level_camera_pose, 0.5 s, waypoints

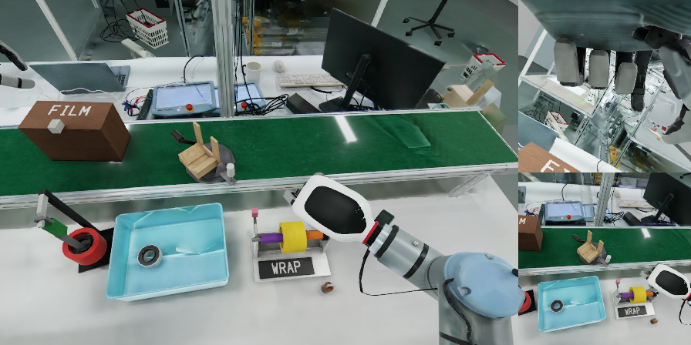R 147 576 296, -25 88 40, -50 -47 73, 35, tips 29 86 192, 31 138 195, 32 113 125, 3 132 142, -23 143 118. L -455 327 440, 68 50 54, -62 0 79, 41, tips -21 90 196, -24 144 201, -19 114 125, -3 124 104, 16 127 84. Camera 818, 5 83 56, 100 -6 0
R537644324475588540450453573035t500500500i500500500m500500500r500500500l500500500 L386582360568550554438500579041t500500500i500500500m500500500r500500500l500500500

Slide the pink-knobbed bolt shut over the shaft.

R528633331495594534431472567042t500501500 L386582360568550554438499578047t500501500i500499500
